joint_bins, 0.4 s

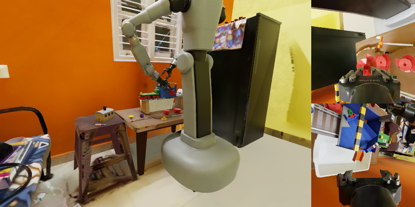R joints 6 56 -86 64 -57 38 18, 521 -77 332, 2 69 -72, -17 71 68, 79. L joints 16 -43 87 -87 62 -21 -14, 248 31 234, -16 -74 -65, 9 64 -76, 22. Camera -814 885 450, 81 -53 -25, -54 -84 1

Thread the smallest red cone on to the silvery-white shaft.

128 128 128 128 128 128 128 199 130 149 109 120 150 102 62 0
